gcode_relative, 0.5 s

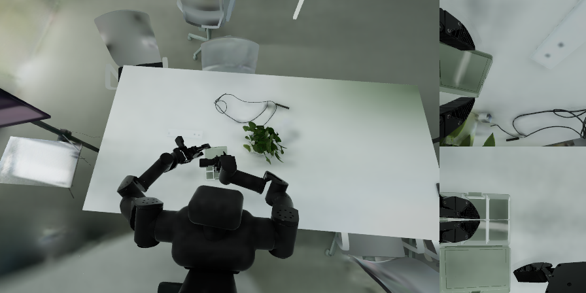R 315 30 93, -2 19 -98, 99 13 0, 2. L 447 110 77, 42 -57 -71, 41 -58 71, 80. Camera 67 -8 1360, 31 2 -95, 7 -100 0

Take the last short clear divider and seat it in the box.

T1 G91 G1 X-0.1 Y-7.3 Z-10.4 A3.5 B0.5 C-0.6 S0.0
T2 G91 G1 X2.4 Y9.3 Z-0.2 A-0.3 B0.2 C-4.5 S80.3
